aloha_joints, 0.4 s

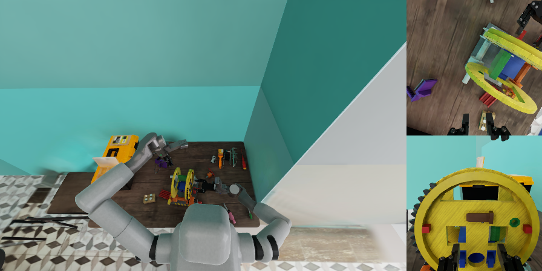R joints 30 42 -64 -94 46 -18 34, 366 61 157, 14 99 3, 99 -14 0, 52. L joints -146 38 135 -92 -60 55 -69, 440 213 335, 11 -11 -99, -91 -40 -5, 22. Camera -48 -1 1192, 64 1 -77, 0 -100 -1
[-2.545, 0.669, 2.362, -1.605, -1.041, 0.964, -1.199, 0.32, 0.526, 0.741, -1.119, -1.636, 0.799, -0.322, 0.586, 0.74]

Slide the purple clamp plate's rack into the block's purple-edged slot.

[-2.475, 0.915, 2.310, -1.691, -1.145, 1.049, -0.909, 0.30, 0.526, 0.741, -1.119, -1.636, 0.799, -0.322, 0.586, 0.75]
